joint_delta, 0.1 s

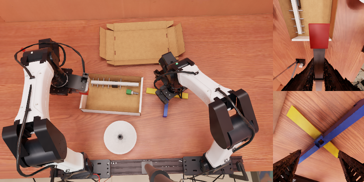R joints 23 108 72 -57 -1 -11, 305 -123 52, -2 0 -100, 57 -82 -1, 90. L joints 10 99 84 -76 0 106, 307 301 154, -2 -1 -100, -99 11 1, 20. Camera 38 30 885, 33 0 -95, -3 -100 -1

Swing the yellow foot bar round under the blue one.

R498506504500521495501 L499503501499502498487
